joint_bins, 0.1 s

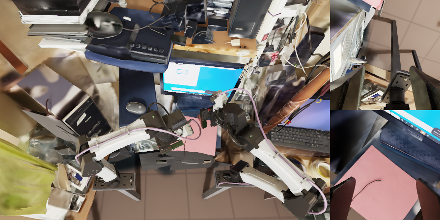R joints 36 49 49 -25 9 4, 253 -154 257, 82 41 -41, 45 -90 0, 86. L joints -65 88 87 -74 -1 7, 124 50 205, 12 -24 -96, -95 -31 -4, 63. Camera -169 40 1002, 51 0 -86, -2 -100 -1

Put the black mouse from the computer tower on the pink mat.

133 134 132 131 125 127 254 130 121 128 126 127 122 205
